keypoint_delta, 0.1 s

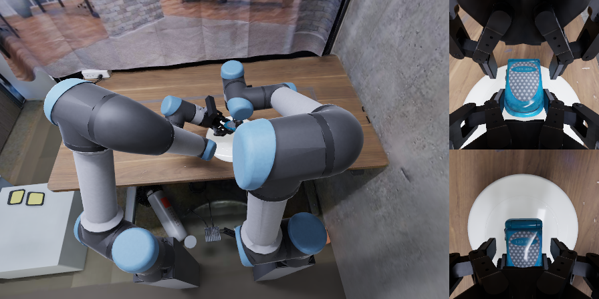R 37 835 641, 7 100 2, 19 1 -98, 72. L 3 853 633, 74 65 15, 20 0 -98, 49. Camera 957, -1 86 52, 100 2 0

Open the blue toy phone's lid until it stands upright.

R500503500502501489498500508 L500500500492500540508500461
